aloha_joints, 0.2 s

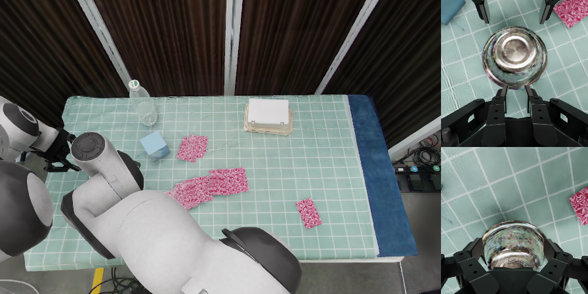R joints 58 49 -2 -86 9 145 108, 422 379 54, 5 19 -98, -97 24 0, 82. L joints 8 28 27 -118 -30 122 114, 451 504 79, -10 -33 -94, -97 24 1, 23. Camera 214 13 892, 39 5 -92, 12 -99 0
[0.143, 0.481, 0.474, -2.061, -0.525, 2.136, 1.983, 0.27, 1.007, 0.853, -0.038, -1.494, 0.159, 2.529, 1.886, 0.97]

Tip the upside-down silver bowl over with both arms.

[0.151, 0.504, 0.459, -2.070, -0.553, 2.170, 2.006, 0.27, 1.004, 0.887, -0.032, -1.475, 0.162, 2.549, 1.884, 0.97]
